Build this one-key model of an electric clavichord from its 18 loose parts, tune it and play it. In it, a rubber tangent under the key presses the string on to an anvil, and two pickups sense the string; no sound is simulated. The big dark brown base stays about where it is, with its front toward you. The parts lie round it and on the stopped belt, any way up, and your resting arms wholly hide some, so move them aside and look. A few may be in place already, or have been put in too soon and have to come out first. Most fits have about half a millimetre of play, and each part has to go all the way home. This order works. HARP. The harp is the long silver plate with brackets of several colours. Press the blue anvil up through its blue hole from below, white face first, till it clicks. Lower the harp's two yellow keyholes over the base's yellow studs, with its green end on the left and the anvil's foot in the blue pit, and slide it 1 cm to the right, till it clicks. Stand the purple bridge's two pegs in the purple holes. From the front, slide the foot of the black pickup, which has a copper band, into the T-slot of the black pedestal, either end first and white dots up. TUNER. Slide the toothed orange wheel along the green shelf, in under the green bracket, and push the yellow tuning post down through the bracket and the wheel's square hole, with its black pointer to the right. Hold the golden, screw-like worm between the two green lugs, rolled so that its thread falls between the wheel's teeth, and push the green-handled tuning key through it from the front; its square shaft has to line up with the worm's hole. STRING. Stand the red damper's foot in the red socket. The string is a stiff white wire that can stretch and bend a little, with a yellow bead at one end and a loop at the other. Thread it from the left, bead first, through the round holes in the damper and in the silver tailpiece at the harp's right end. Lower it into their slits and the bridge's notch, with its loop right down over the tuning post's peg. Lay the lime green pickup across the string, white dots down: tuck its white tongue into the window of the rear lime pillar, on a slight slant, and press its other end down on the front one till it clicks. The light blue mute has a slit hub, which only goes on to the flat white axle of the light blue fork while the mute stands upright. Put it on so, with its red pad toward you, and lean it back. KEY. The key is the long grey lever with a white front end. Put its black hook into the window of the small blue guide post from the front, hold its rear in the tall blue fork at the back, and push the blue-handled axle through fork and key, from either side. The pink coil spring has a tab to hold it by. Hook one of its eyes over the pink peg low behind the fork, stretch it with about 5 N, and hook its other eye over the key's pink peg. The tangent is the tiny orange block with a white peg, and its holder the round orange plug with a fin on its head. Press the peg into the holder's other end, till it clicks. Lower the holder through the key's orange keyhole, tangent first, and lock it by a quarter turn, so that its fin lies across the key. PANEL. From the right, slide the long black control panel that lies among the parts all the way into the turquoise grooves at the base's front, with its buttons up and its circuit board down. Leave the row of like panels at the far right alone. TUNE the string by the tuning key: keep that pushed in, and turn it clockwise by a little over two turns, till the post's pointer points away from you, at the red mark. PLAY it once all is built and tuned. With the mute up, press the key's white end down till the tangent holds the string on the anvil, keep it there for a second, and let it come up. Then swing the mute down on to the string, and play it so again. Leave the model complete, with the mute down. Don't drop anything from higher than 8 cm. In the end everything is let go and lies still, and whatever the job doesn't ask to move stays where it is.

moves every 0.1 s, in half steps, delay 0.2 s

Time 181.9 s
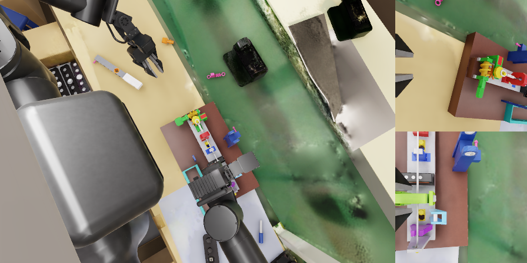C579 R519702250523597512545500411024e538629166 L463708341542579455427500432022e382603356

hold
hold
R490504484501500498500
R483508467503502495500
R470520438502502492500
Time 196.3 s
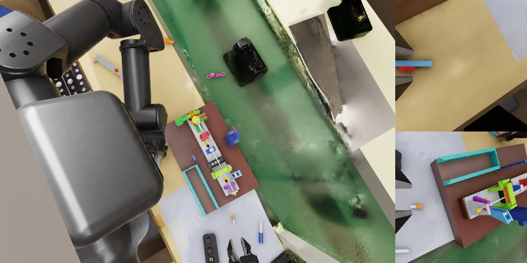C579 R530709194492581558599500514029e508593123 L459739267498597474400500506028e451639346

L498510499
L500506500
L501504498500500500478
L503502499500500500478
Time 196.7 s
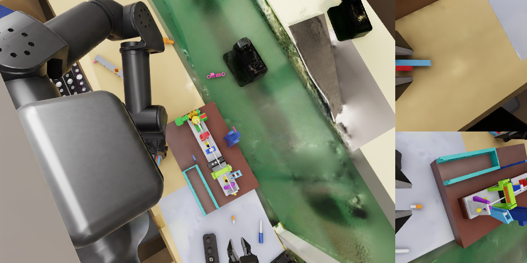C579 R530709194492581558599500514029e508593123 L459742266498597474400500506028e451640346

L500500500500500500487
L500500500500500500493
L502500501500500500493
L502500501500500500493
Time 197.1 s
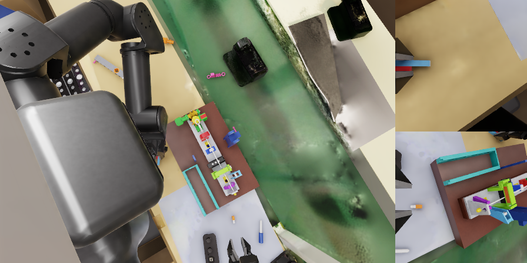C579 R530709194492581558599500514029e508593123 L459742266498597474400500506014e451640345

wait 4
L500482500
L500462500
R495492520502496501500 L490438484489494499490
R488486538504494502500 L481426471481488497490
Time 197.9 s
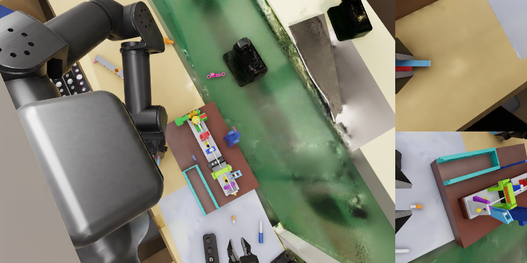C579 R530709194492581558599500514029e508593123 L459740266498597475400499506014e450639346

R479472570509492504500 L486414466470480496490
R470464588512490508500 L498406463462476496490
R465456610516486508500 L539408488459474497490
R463452620516486508500 L575412511462474496490
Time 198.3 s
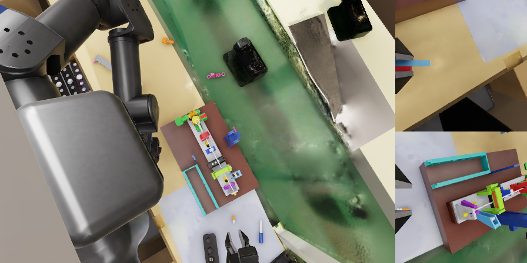C579 R527706203487579560598502518029e509594124 L457724260503591459400501497014e442634353

R460450625518486509500 L599420529465474494490
R459448627518484509500 L603426531465474494490
R459450623516484508500 L607442542464474496490
R461448623518484509500 L611454546462474495490
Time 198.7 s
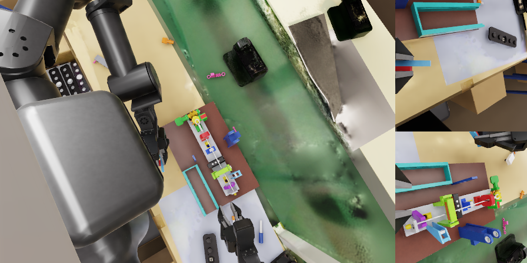C579 R520697226476571566596507527029e515601127 L470706259513575435402499480014e428624361

R464452614516486508500 L603468549469476496490
R466456604514486507500 L590472543470478496490
R472462584513488506500 L573476532477482497490
R478470567509492504500e518542536 L557484524481488497490
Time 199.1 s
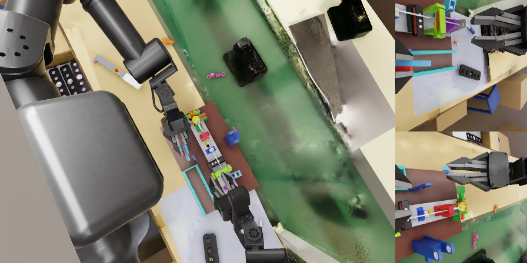C579 R512688249465562570592510537029e523611135 L491696267527555421407494465014e424621363

R488484543505496503500e509532522 L538486512486492497490
R488488530505496503500 L524494510491494500490
R493498510 L510496503
R498498504
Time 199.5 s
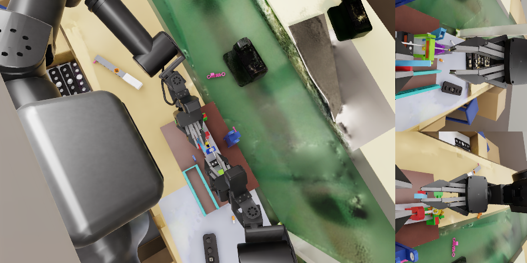C579 R508683262460557572590510543029e528618142 L501692271534544417410491458014e424623362

hold
hold
R495510511500500500494
R490516520498500499494
R487518522
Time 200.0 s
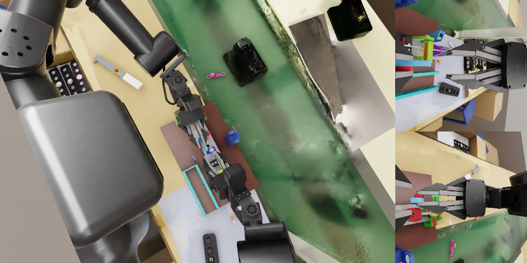C579 R508683263459556572590510543029e528619143 L502692272535543417410490457014e425623362

R491512513
R493510510500500500494
R493512510500500500494
R490512511
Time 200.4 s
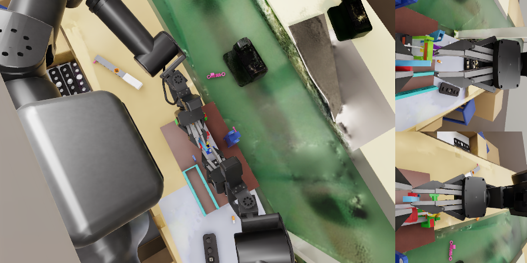C579 R506685266459557571590510543024e530623147 L502692272535543417410490457014e425623362

R493512510
R493510510
R495508506
R494506504
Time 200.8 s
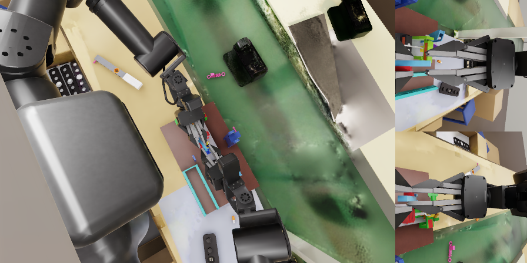C579 R505687269459557571589510544019e530625148 L502692272535543417410490457014e425623362

R496506503
R497506501500500500481
R498504499500500500481
R498502499500500500489
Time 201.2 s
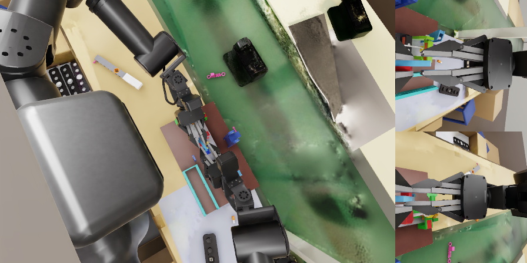C579 R504687270459557571589510544015e530626150 L502692272535543417410490457014e425623362

R498502499500500500493
R498502499500500500493
R498502499500500500493
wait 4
L500500500500500500514
L500500500500500500511
L500500500500500500508
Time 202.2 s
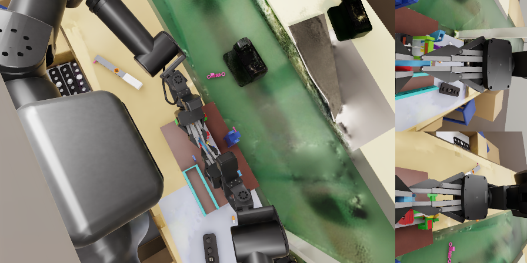C579 R504688270459557571589510544008e530626150 L502692272535543417410490457014e425623362

hold
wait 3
L494494513
L491490522
L494490526
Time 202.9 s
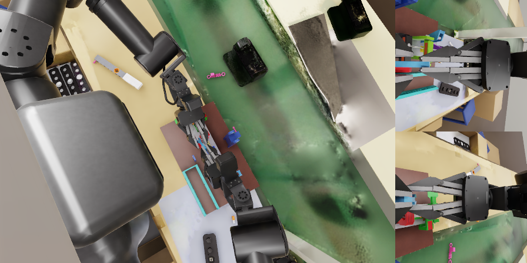C579 R504688269459557571589510544008e530626150 L502692272535543416410490458023e424623362

L496494516
L496494513
L496492513
L496494516
